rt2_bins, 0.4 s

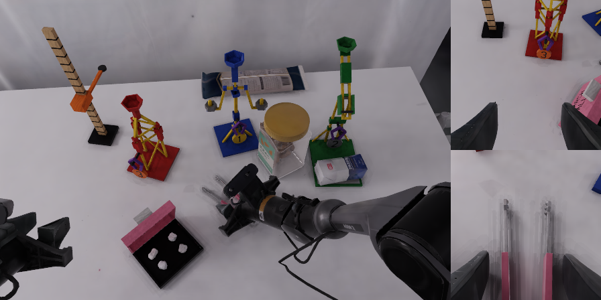R 358 6 17, 54 54 -64, 70 -71 0, 58. L 233 292 212, 77 -16 -62, -20 -98 0, 47. Camera 3 5 707, 58 1 -82, -4 -100 -4

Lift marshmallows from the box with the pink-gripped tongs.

0 129 129 126 128 128 128 114 128 129 129 128 127 129 139
